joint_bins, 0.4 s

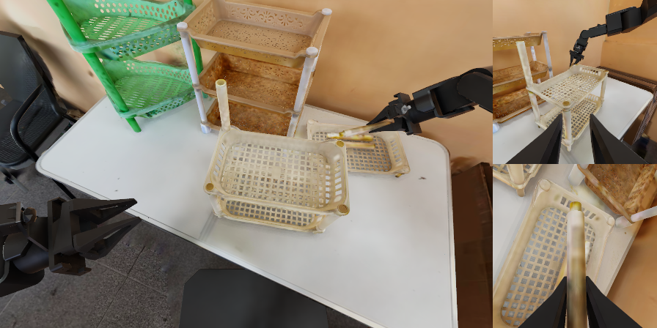R joints -56 50 69 -65 17 54 -30, 603 -314 122, 18 57 -80, 91 22 36, 18. L joints -33 -41 16 117 40 -57 1, 321 205 261, 44 -90 -4, -90 -44 0, 29. Torso joints 40. Base. Camera 219 26 586, 50 0 -87, 0 -100 0

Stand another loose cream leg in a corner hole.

108 137 138 89 157 120 109 0 128 128 128 128 128 128 128 74 128 128 128 128
